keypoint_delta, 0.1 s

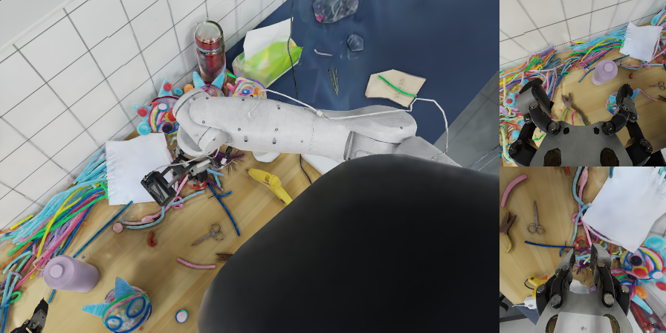R -147 902 311, -27 96 -12, -67 -10 73, 28. L -431 780 1, -35 59 72, 90 -1 44, 120. Camera 1016, 0 94 35, 100 0 0

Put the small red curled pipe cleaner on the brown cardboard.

R461523456504499492491497491
